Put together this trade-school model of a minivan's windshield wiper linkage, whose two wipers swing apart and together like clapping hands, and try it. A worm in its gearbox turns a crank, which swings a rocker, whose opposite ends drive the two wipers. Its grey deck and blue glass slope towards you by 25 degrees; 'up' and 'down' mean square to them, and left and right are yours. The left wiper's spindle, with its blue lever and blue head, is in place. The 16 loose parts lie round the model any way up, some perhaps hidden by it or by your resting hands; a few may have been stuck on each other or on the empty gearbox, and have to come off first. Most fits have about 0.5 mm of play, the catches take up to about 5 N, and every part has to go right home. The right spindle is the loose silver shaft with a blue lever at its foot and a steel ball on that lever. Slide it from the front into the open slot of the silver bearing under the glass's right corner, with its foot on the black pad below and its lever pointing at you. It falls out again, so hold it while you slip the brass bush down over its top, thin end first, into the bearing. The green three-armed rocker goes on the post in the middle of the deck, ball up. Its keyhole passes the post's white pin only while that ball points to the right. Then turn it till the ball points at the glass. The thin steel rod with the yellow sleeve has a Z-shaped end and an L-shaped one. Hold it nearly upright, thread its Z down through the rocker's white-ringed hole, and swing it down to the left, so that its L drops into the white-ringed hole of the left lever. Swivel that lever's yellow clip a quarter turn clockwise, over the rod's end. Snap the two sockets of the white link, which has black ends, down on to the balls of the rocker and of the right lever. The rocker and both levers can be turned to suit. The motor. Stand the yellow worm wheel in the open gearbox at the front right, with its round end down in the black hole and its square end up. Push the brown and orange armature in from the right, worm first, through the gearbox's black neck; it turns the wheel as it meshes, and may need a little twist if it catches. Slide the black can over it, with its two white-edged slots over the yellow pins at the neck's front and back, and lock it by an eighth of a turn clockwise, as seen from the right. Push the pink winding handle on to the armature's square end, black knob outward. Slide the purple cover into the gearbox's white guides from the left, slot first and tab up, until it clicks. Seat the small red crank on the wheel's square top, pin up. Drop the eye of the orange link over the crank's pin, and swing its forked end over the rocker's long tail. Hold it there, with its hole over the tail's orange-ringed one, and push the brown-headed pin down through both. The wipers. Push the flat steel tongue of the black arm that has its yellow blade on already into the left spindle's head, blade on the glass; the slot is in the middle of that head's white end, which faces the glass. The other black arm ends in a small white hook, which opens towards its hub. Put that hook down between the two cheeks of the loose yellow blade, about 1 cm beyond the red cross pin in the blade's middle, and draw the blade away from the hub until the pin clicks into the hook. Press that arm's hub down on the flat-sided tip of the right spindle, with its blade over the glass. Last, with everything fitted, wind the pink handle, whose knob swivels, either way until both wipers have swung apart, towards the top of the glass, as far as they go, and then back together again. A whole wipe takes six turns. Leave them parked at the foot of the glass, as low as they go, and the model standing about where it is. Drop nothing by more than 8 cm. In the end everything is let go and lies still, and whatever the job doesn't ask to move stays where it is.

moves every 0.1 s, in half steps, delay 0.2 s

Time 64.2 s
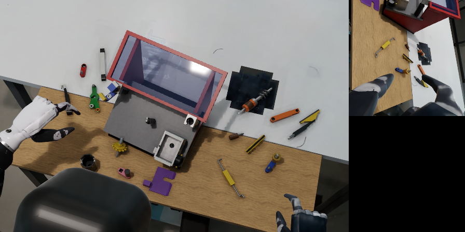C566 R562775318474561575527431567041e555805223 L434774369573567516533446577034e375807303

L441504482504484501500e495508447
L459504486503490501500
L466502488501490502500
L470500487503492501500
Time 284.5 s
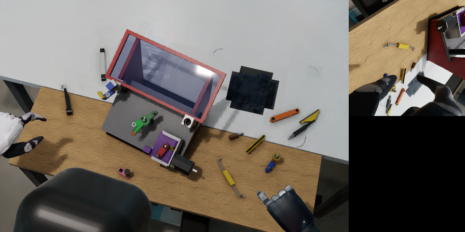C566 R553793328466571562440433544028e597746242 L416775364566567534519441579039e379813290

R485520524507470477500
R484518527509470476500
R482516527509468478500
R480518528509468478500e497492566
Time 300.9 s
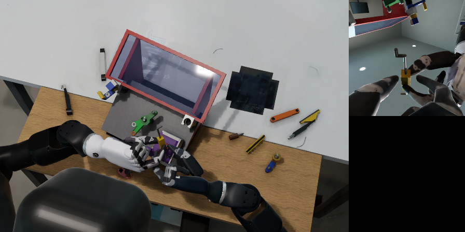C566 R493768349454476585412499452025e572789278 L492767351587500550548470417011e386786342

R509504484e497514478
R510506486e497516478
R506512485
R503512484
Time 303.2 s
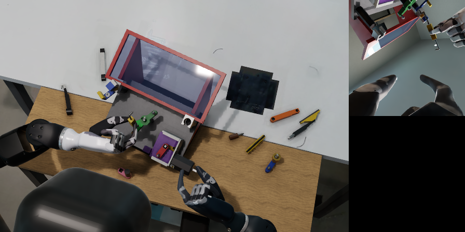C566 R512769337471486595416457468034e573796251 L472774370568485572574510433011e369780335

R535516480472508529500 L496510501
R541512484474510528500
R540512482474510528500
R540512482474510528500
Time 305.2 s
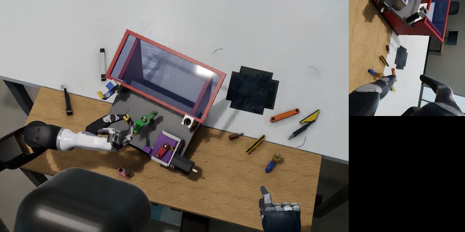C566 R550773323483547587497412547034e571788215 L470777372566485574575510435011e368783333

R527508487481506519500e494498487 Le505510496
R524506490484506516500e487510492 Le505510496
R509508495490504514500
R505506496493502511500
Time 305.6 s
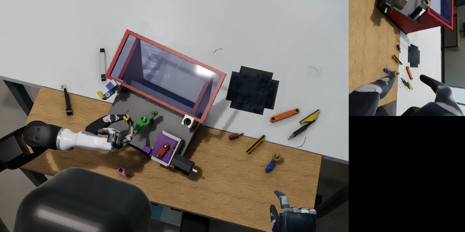C566 R558773320479556580515421560034e572785211 L470777372566484574575510435011e369783332

R511502494493502511500
R514504493491504510500e488514502
R515506495489504510500e487520505
R509504497493502515500
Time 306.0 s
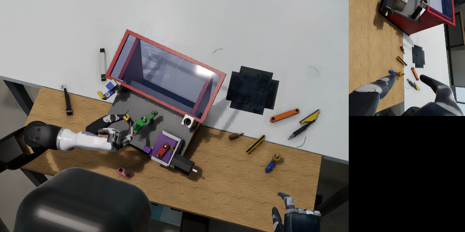C566 R559774319477559578520425563034e571785211 L470777372566485574575510435011e369784332

R508502497495502510500
R506500500
Re493510504
Re493510504
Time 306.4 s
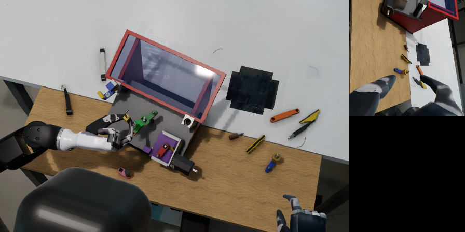C566 R561774318474561575526429566035e569787211 L470777372566485574575510435011e369784332

hold
hold
hold
L500506500
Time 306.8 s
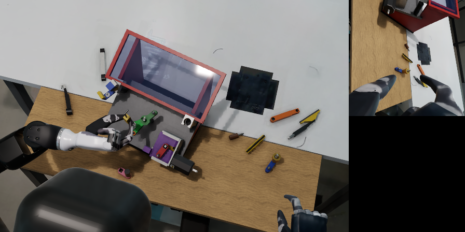C566 R562774318474561575527430566035e569787211 L470777372566485574575510435011e369784332

L500512500
L499514503
L499514503499498498493
L499510503
L500506500
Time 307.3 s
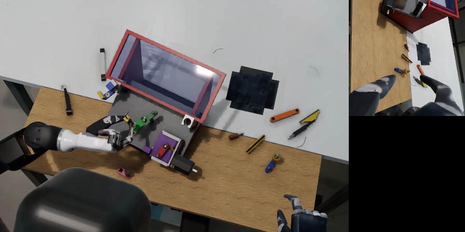C566 R561774318474561575527430566035e569788212 L470779372566485574575510435011e369785332

hold
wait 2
L501502502
L501504502
L499508503
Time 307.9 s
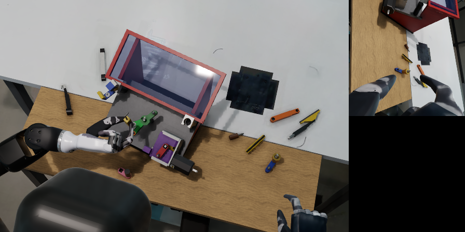C566 R561774318474561575527430566035e569788212 L470780372565484574576510435011e369786331

L499508503
L501508502
L501506502
L500506500
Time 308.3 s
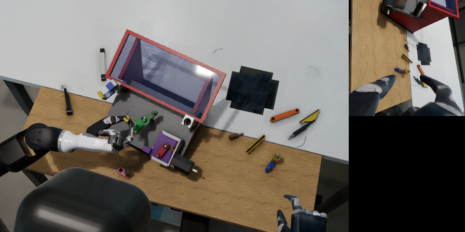C566 R561774318474561575527430566035e569788212 L470781373565484574576510436011e369786331

L500508500
L502508499e506514494
L500508500e508514493
L501506502
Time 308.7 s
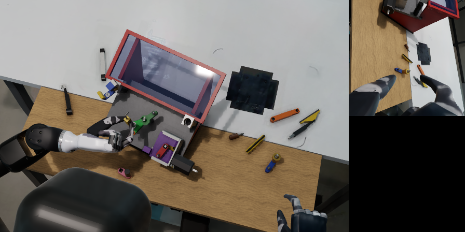C566 R561774318474561575527430566035e569788212 L470782373565484574576510436011e370787330

L499506504
L499504503
L499504503
hold
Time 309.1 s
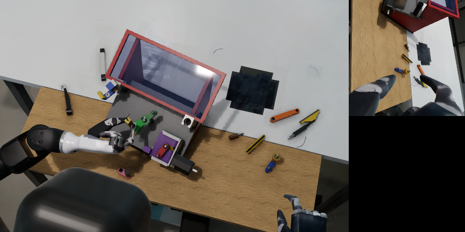C566 R561774318474561575527430566035e569788212 L471783373565484574576509435011e371788330

hold
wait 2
L501496504490496508493
L506494506481494513493
L509494508481494517493
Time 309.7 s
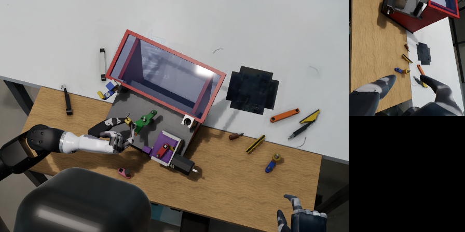C566 R561774318474561575527430566035e569788212 L471783373565486575576509436011e371788330

L510494509481494517493
L508494510480492515493
L508494512479490513493e499454534
L508494512478486510493e499452534
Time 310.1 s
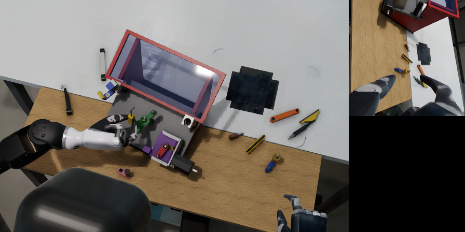C566 R561774318474561575527430566035e569788212 L472783375560506580579507439011e371783335

L506500513477484512493
L506498511479482507493
L503498508480482505493
L501498504482480498493e498474513
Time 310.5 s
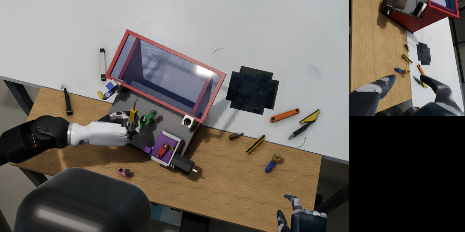C566 R561774318474561575527430566035e569788212 L473783378551521584585503448011e372778339

L497502503485476494493e493476511
L492504503487474494493
L494502500487474492493
L495500498486474490493e505502502
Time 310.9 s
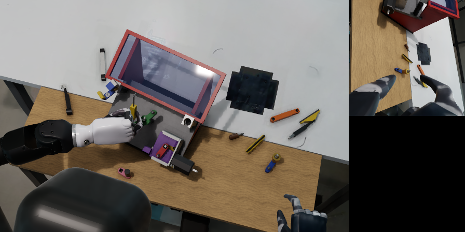C566 R561774318474561575527430566035e569788212 L472783380536531588593495463011e372776341

L497502497485474488493e508502506
L496504495486474490493
L495506498486474490493
L496506495485474486493
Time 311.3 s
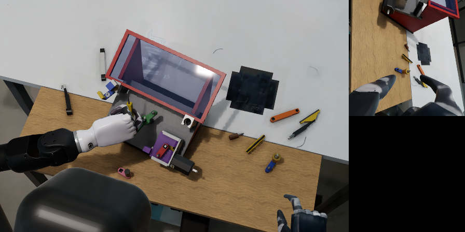C566 R561774318474561575527430566035e569788212 L470783381518537591598485487011e374779340

L496506493485474486493
L496506493485476486493e527526497
L496506493485476486493e529526499
L496506493485474486493
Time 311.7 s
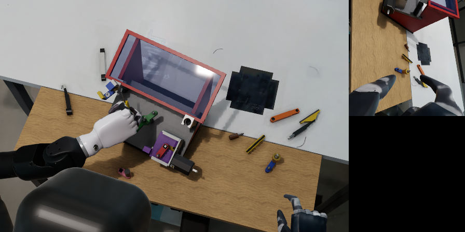C566 R561774318474561575527430566035e569788212 L469783382505543590597478506011e379784340

L496506493487474486493
L494506494486474484493
L494506494486474484493
L494508494481476481493
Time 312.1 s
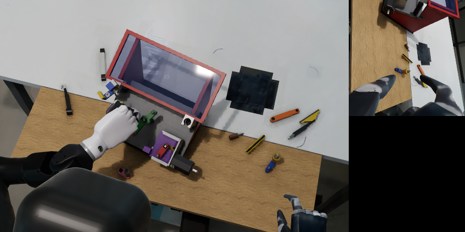C566 R561774318474561575527430566035e569788212 L467784382492552585592470527011e385790339

L494512496478478480493
L495510498478480480493
L495512498478484480493
L497510499481492481493e526532476
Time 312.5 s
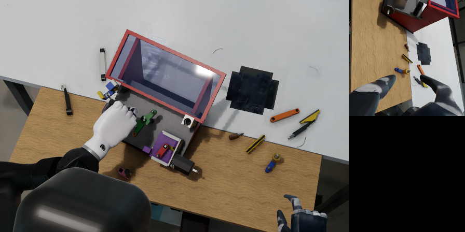C566 R561774318474561575527430566035e569788212 L465786381485563576581464546011e392796337

L496512501482496485493e517528475
L496514501483498487493
L497512503483500489493
L498506505485504488493
